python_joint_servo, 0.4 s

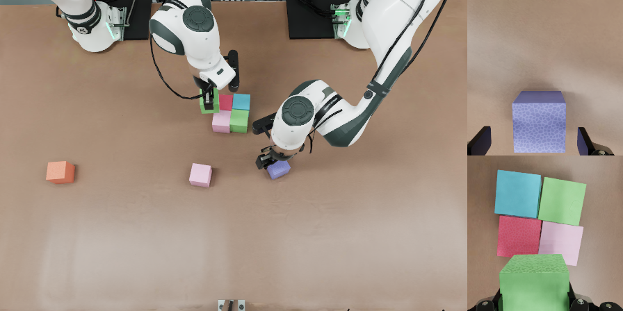R joints 40 16 13 -119 -7 136 -35, 348 -60 135, 1 -1 -100, 100 5 1, 59. L joints -10 37 -27 -101 23 133 107, 547 159 79, -1 0 -100, -40 92 1, 89. Camera 860 28 1034, -33 -1 -94, 0 100 -1
right.servo_j([0.699, 0.287, 0.230, -2.082, -0.116, 2.372, -0.603])
right.gripper.move(0.059)
left.servo_j([-0.171, 0.643, -0.479, -1.769, 0.400, 2.329, 1.875])
left.gripper.move(0.089)

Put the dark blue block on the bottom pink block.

right.servo_j([0.734, 0.240, 0.247, -2.112, -0.091, 2.350, -0.490])
right.gripper.move(0.019)
left.servo_j([-0.169, 0.635, -0.479, -1.777, 0.398, 2.328, 1.873])
